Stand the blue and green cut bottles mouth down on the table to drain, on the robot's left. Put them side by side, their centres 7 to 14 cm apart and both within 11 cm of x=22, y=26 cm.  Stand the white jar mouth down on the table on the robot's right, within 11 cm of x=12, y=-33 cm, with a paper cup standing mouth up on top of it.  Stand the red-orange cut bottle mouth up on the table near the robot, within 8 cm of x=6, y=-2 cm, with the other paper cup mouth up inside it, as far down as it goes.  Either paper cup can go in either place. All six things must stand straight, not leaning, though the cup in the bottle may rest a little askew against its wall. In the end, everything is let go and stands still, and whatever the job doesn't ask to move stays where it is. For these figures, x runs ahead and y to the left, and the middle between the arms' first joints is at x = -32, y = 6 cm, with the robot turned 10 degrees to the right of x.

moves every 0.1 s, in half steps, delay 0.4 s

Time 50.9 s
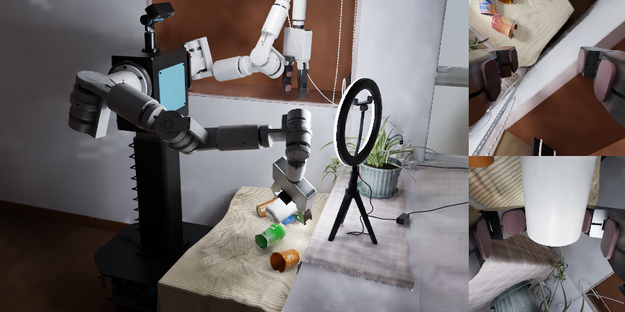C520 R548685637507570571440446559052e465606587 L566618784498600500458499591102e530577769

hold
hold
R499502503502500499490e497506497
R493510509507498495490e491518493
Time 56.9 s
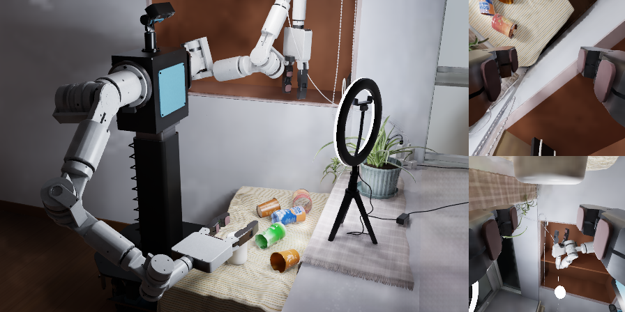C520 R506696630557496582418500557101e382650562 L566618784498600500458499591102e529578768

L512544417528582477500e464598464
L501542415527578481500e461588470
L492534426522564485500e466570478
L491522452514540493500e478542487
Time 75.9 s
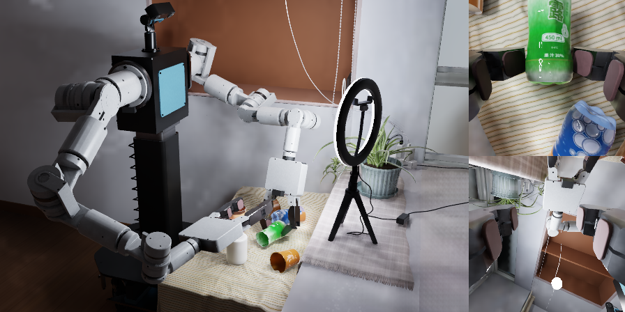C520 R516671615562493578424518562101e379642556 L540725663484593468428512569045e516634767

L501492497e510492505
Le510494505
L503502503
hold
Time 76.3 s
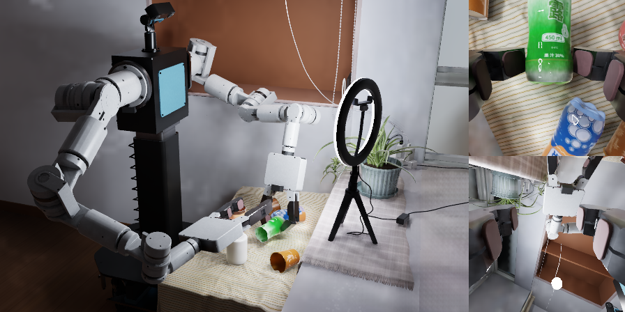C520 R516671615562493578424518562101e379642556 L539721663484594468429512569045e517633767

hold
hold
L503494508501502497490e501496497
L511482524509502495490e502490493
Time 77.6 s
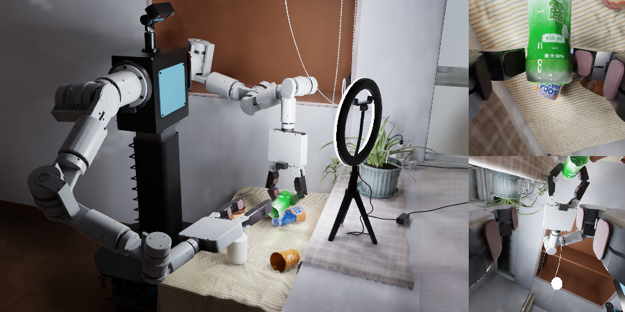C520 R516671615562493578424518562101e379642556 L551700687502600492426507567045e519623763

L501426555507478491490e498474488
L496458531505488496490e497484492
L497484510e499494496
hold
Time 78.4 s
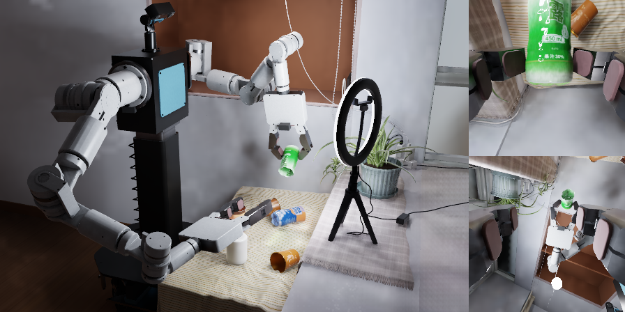C520 R516671615562493578424518562101e379642556 L558668714517598513411510544045e518613757

L526552537514496491490e491538505
L547598576529496485490e480568509
L558628613544498480490e468594516
L560636640554504474490e453610524
L555622650560512472490e439620531
L546598643562518471490e428618535
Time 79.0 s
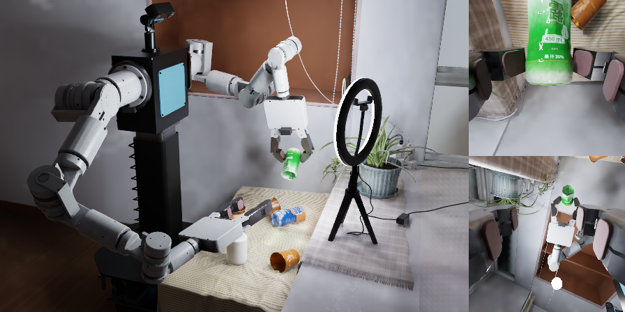C520 R516671615562493578424518562101e379642556 L562675719522595521411511543046e516618758

L531568619562526473490e420608538
L518542585557530475490e418594538
L508524550548530480490e424576536
L498512524538526486490e440554528
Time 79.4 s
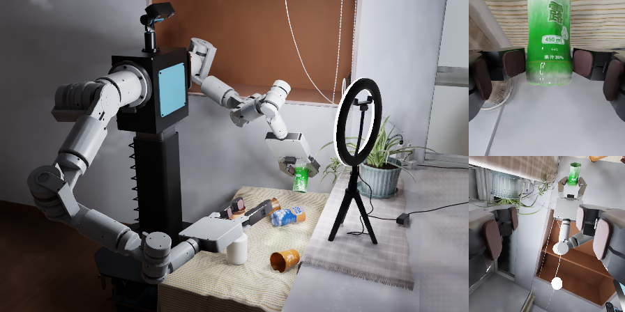C520 R516671615562493578424518562101e379642556 L576700748542573554415510552046e506640763

L495506508521516492490e463532520
L496504501508506497490e486512507
hold
hold
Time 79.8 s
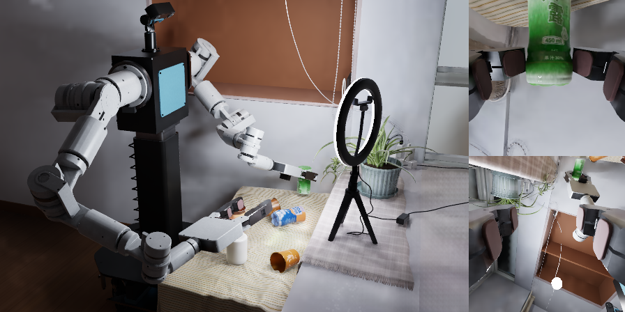C520 R516671615562493578424518562101e379642556 L580707764564540565429500570046e491658770

hold
hold
L502512499499500503490
L504522499498500505490
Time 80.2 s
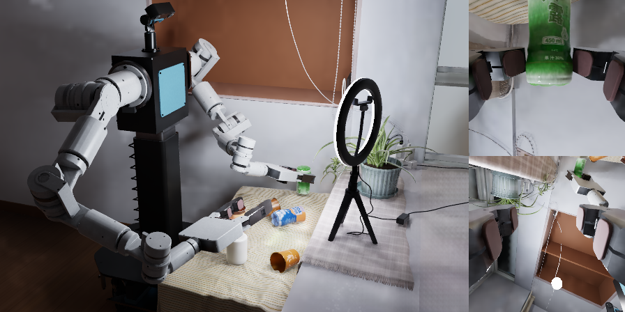C520 R516671615562493578424518562101e379642556 L580708765568534564432497574046e487661772

L506526498498500505490
L506522498498500505490
L502510499499500503540
L501502502500500500540e516494503
L500500500501500502540e516496503
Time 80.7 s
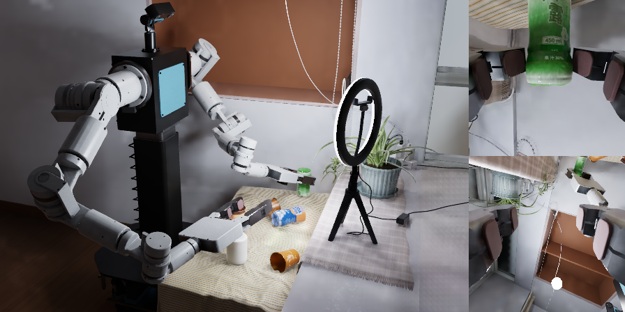C520 R516671615562493578424518562101e379642556 L581710764568536564433496574046e488661772

L504496501500500500525
L500500500500500500523
L500500500500500500508
hold
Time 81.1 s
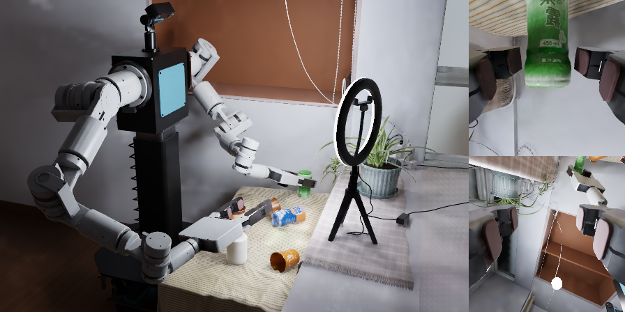C520 R516671615562493578424518562101e379642556 L581713764567538563433495574078e489660772

hold
L500488500
L500476500
L500472500
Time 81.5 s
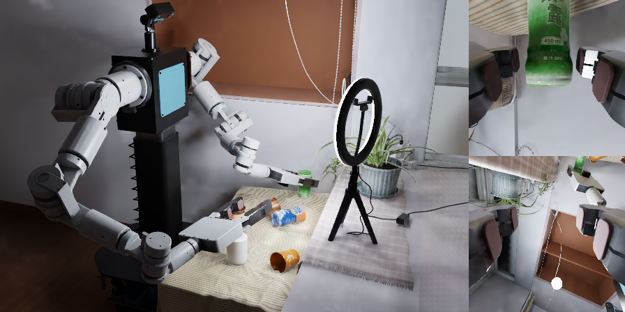C520 R516671615562493578424518562101e379642556 L581713764567538563433496574102e490660772

L500472500
L500472500
L502472499
L502472499e520492503
L500472500e522490503
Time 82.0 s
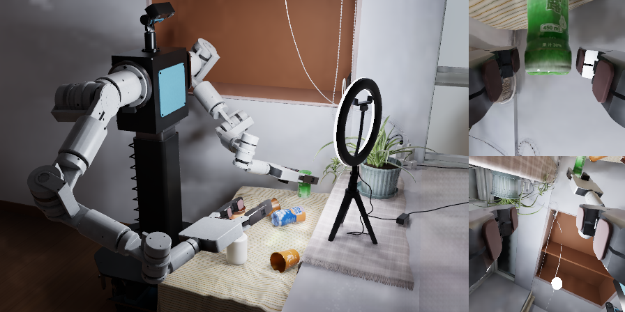C520 R516671615562493578424518562101e379642556 L581708764567538563433495574101e491660773

L502470499
L502470499
L502470499
L500472500
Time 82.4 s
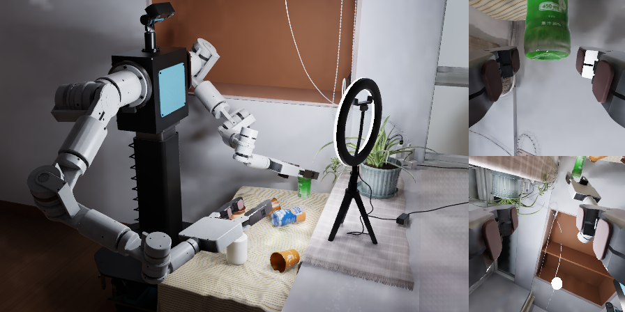C520 R516671615562493578424518562101e379642556 L581702764567538564433496574101e494659774

L500472500
L502472499
L502478499
L500490500
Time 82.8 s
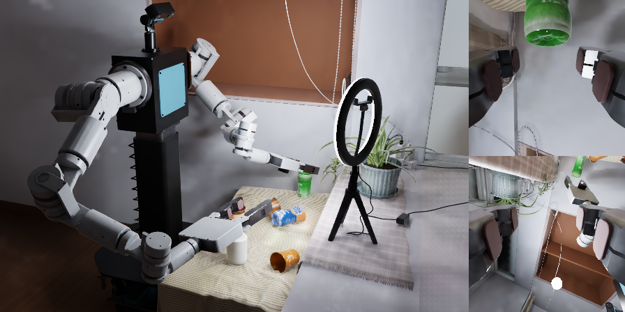C520 R516671615562493578424518562101e379642556 L581697764567538563433495574101e496658774

hold
hold
hold
L519468499493494494500e514486491
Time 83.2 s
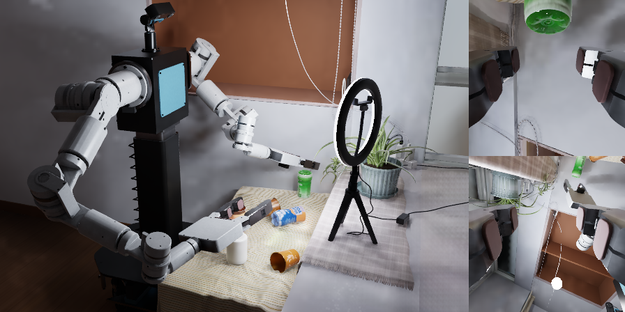C520 R516671615562493578424518562101e379642556 L581692764567538563433496574101e498657774

L561392497481484483500e545448471
L593308498466474472500e575402454
L594268500456470467500e581372447
L571284502458474473500e566372454
L539356503472484482500e540410470
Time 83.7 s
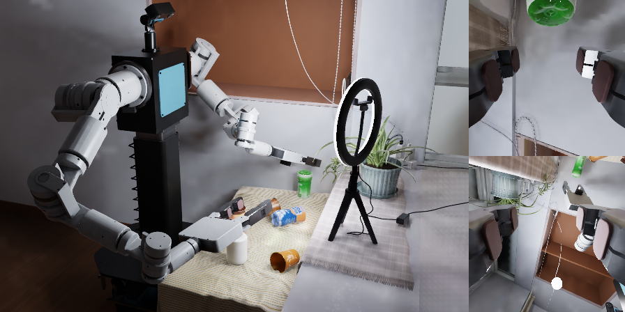C520 R516671615562493578424518562101e379642556 L584685764566538565430501571101e501653772

L515440501489494493500e515462488
L502488499
hold
hold
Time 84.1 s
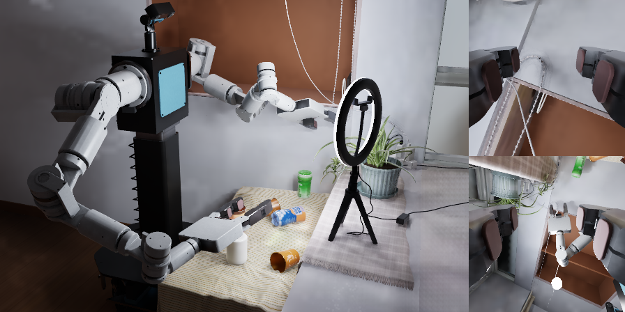C520 R516671615562493578424518562101e379642556 L601644765562543565422533553101e515632764

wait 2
R503502508498498501500e506500500
R507512530493492498500e518506504
R511526558485486495500e535512508
R516534586480482492500e549516512
R521540605475478490500e566518516
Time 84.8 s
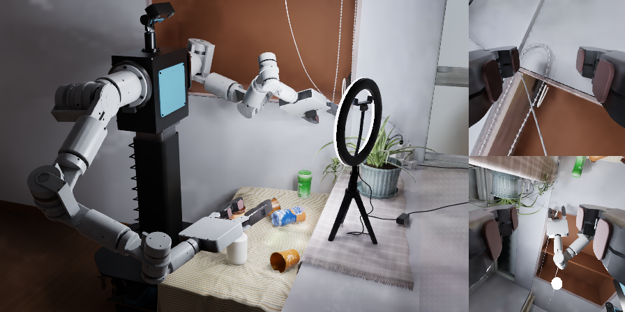C520 R516672616562493578423518562101e380642556 L602639765562544565421535550101e516628762

R526542616467472486500e582516519
R529542619462468482500e597510522
R535538613458466477500e607500525
R542536602454466474500e611490525
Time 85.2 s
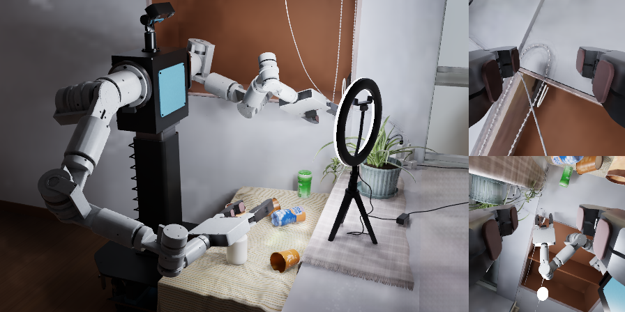C520 R518679629553501585418527550101e388644558 L602639765562544565421535550101e516628762

R549530587451468471500e610480526
R555520569450470469500e604470528
R559512551452472469500e598464528
R562502535457476471500e586462526
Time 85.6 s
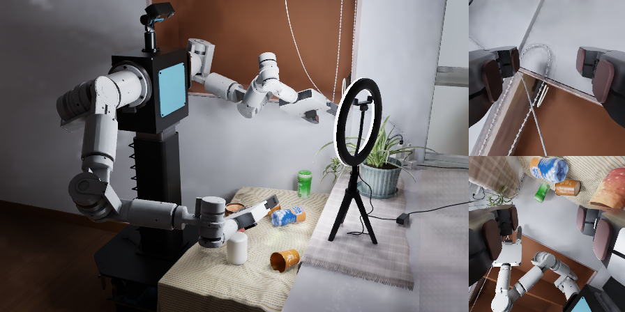C520 R525690652534523591415549519101e408645562 L602639765562544565421535550101e516628762

R557494522465482474500e570462521
R545490513473488480500e549470516
R526492507483492489500e529482511
R510496503494496496500e513492506
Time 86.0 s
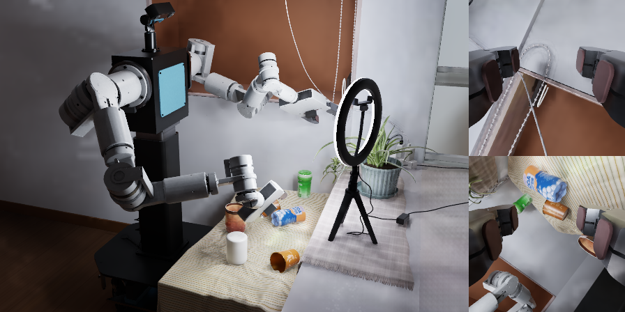C520 R536696664522550584428566480101e428640568 L602639765562544565421535550101e516628762

hold
hold
hold
hold
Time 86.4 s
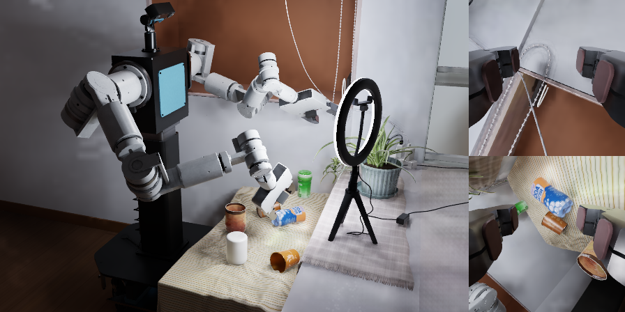C520 R544694667523560577439570463101e438635571 L602639765562544565421535550101e516628762

R498506507495498498500e503498503
R492526524485488493500e517494511
R484548542472476487500e534484522
R482558556458468479500e548476531
R487558558449460472500e558468541
R497550555444452463500e565458549
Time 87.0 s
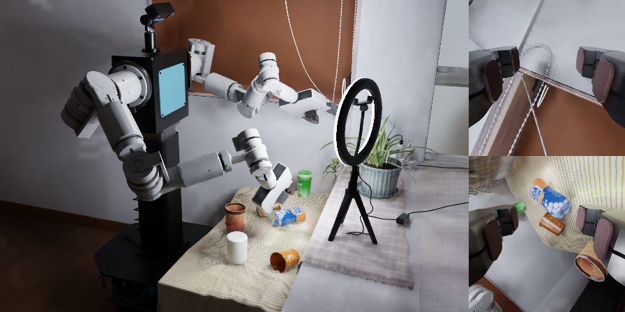C520 R543696667522563575440569459101e439634572 L602639765562544565421535550101e516628762

R510534550441446456500e565450551
R522512547442444451500e562444552
R530490547447446449500e555444550
R530474547454448451500e547446547
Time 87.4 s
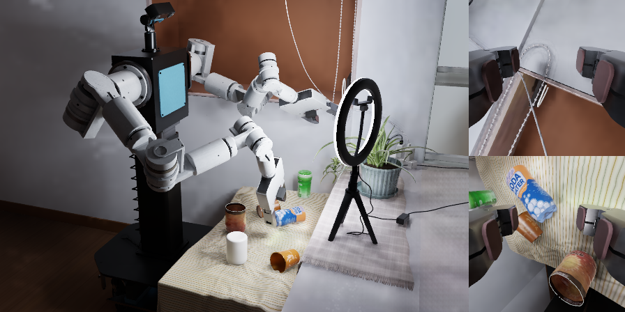C520 R541709677518581555466558426101e449628579 L602639765562544565421535550101e516628762

R525468544461454457500e539450541
R518472538471466468500e530460536
R510482526482480481500e517476524
R502492512493492494500e508490510
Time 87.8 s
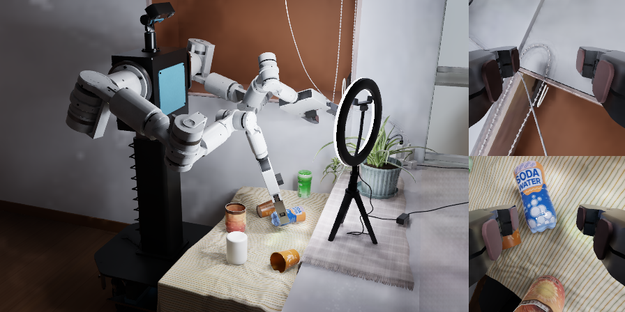C520 R547710685533590529516525405101e461618589 L602639765562544565421535550101e516628762

hold
hold
hold
hold
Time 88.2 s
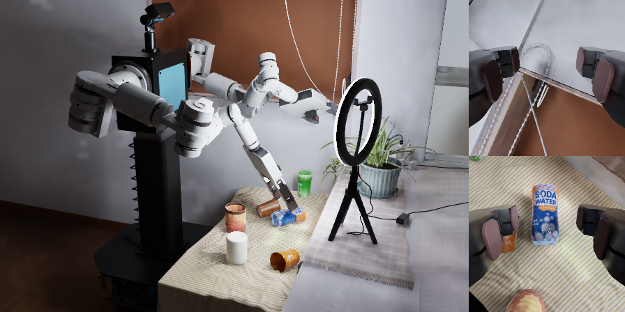C520 R550705692545587521539502408101e466611595 L602639765562544565421535550101e516628762

R503512501500500500489
R503524503499500498489
R499528504
R497530503500502500505
R498530501
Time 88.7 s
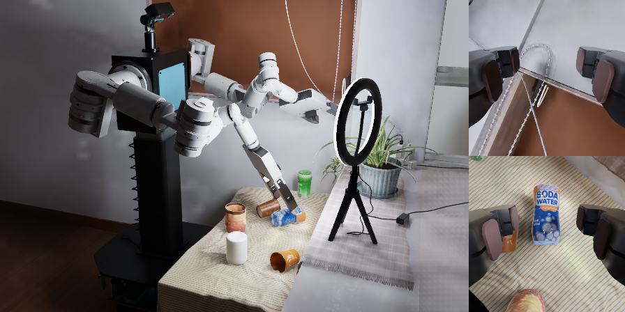C520 R550705693545587521540502408101e467611595 L602639765562544565421535550101e516628762

R499530503
R499528503501500502506
R498530501
R497530499
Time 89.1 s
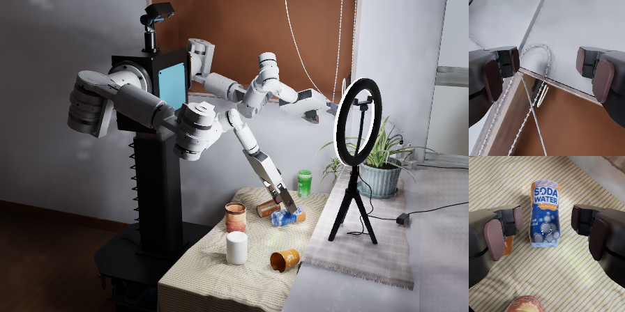C520 R551710693546586521539501408087e466614596 L602639765562544565421535550101e516628762

R497530499500500500505
R498528501
R498528501
R498530501
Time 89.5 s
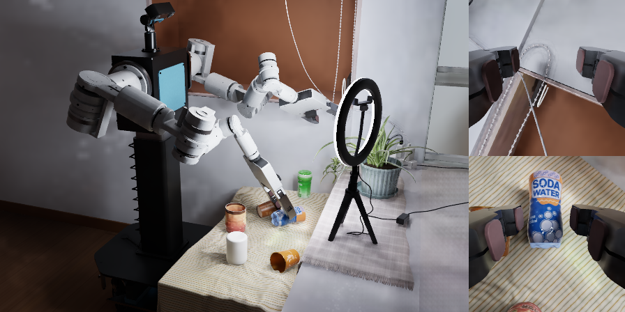C520 R551716693546587521539502408087e465617597 L602639765562544565421535550101e516628762

R498530501
R498520501
R500506500500500500460
R500500500500500500460
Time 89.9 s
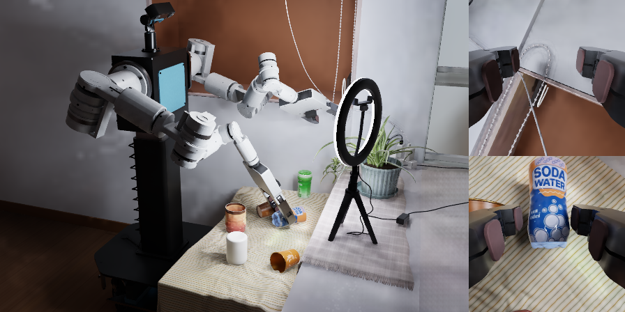C520 R551722693546586521539502408089e464621597 L602639765562544565421535550101e516628762

R500500500500500500460
R500500500500500500462
R498500501500500500463
R500500500500500500463
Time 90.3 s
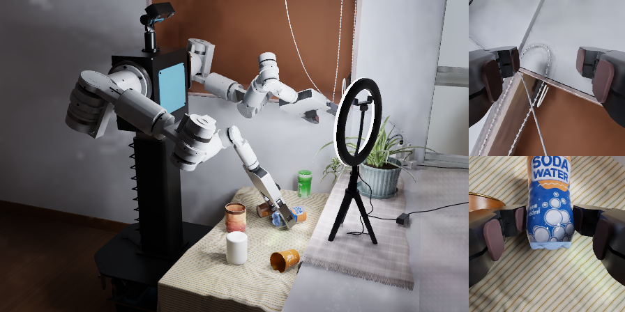C520 R551725693546587521539502408059e463622598 L602639765562544565421535550101e516628762

R500500500500500500463
R500488500
R500478500
R502472499
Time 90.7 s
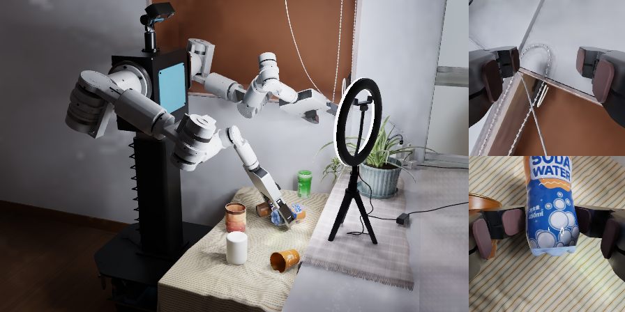C520 R551725693546587521539502408047e464622598 L602639765562544565421535550101e516628762

R500470500
R500470500
R503470501
R502470499
R502472499
